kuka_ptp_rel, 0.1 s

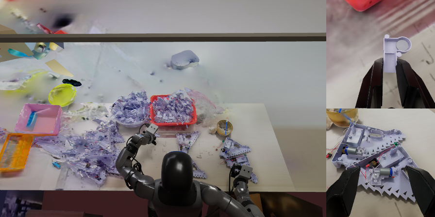R joints 60 -68 -12 -24 74 -26 -12, 164 -360 87, 85 -26 -46, -29 -96 1, 58. L joints -55 57 -30 -2 -76 72 14, 334 135 53, 46 -29 -84, -50 -86 2, 14. Camera -120 45 1102, 54 3 -84, 5 -100 -1

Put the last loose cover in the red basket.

R: GRIP(59.4)
L: PTP_REL {A1 -0.41, A2 0.11, A3 1.22, A4 -0.49, A5 -1.99, A6 1.14, A7 1.96}
L: GRIP(0.0)
